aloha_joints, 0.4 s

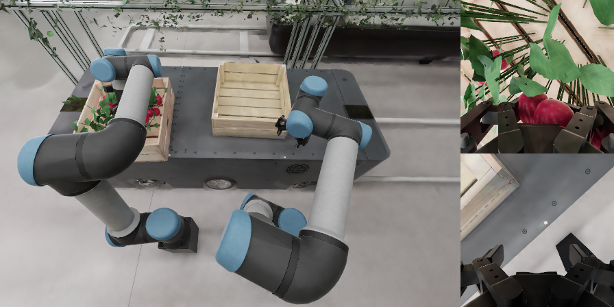R joints -205 -116 116 -89 -90 19, 331 -254 142, 0 1 -100, -69 -72 0, 85. L joints -173 -78 83 -69 -85 -48, 440 459 116, -45 5 -89, 71 -59 -39, 17. Camera -151 9 832, 51 -2 -86, 0 -100 2
[-3.024, -1.357, 1.456, -1.213, -1.476, -0.834, 0.20, -3.579, -2.029, 2.019, -1.555, -1.564, 0.328, 1.00]

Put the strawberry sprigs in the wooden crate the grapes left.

[-3.025, -1.352, 1.470, -1.227, -1.478, -0.835, 0.00, -3.579, -2.029, 2.019, -1.555, -1.564, 0.328, 1.00]
